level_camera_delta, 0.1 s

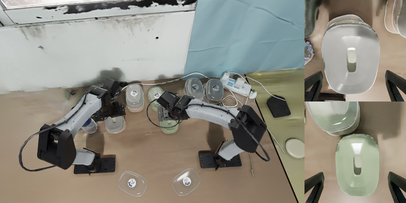R 85 888 380, -11 95 28, 99 9 11, 97. L -209 864 366, 3 100 6, 97 -4 23, 97. Camera 973, -1 89 46, 100 1 0

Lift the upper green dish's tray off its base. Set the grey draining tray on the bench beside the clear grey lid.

R498501501498500500501 L500500500500500500501
